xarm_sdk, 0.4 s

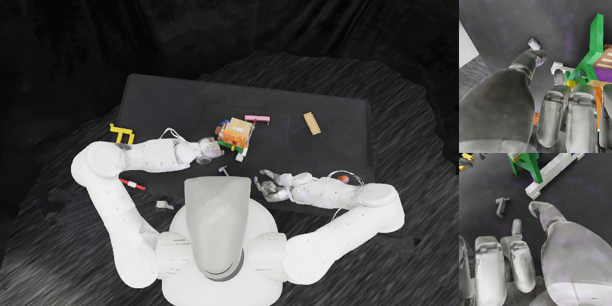R 318 -141 77, 69 71 -14, 69 -59 42, 24, tips -44 -79 198, -42 -109 197, -24 -78 98, -3 -82 92, 18 -87 80. L 391 55 106, 14 -3 -99, 60 -79 11, 27, tips -45 75 197, -44 109 196, -25 75 101, -5 78 96, 15 80 86. Camera 42 -27 1288, 30 1 -96, 2 -100 -1
right.set_servo_cartesian([318.3, -140.9, 77.1, 108.2, -63.9, 119.0])
right.set_gripper_position(218)
right.move_thumb(-44.0, -78.8, 197.6)
right.move_index(-41.9, -109.4, 197.4)
right.move_middle(-23.6, -78.0, 98.2)
right.move_ring(-2.6, -81.6, 91.9)
right.move_little(17.5, -86.7, 80.2)
left.set_servo_cartesian([391.5, 54.8, 106.3, 173.6, -5.4, 37.9])
left.set_gripper_position(241)
left.move_thumb(-44.6, 74.9, 196.5)
left.move_index(-43.9, 109.2, 196.3)
left.move_middle(-25.4, 74.9, 100.6)
left.move_ring(-5.2, 77.6, 96.0)
left.move_little(15.2, 80.4, 85.8)

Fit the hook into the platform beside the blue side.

right.set_servo_cartesian([313.8, -121.9, 71.4, 126.8, -67.0, 96.9])
right.set_gripper_position(237)
right.move_thumb(-43.8, -79.1, 197.5)
right.move_index(-41.7, -108.7, 197.2)
right.move_ring(-2.7, -81.7, 91.8)
left.set_servo_cartesian([391.6, 54.7, 106.4, 173.6, -5.5, 37.9])
left.set_gripper_position(265)
left.move_thumb(-44.3, 75.5, 196.3)
left.move_index(-43.6, 108.4, 196.0)
left.move_little(15.2, 80.5, 85.7)
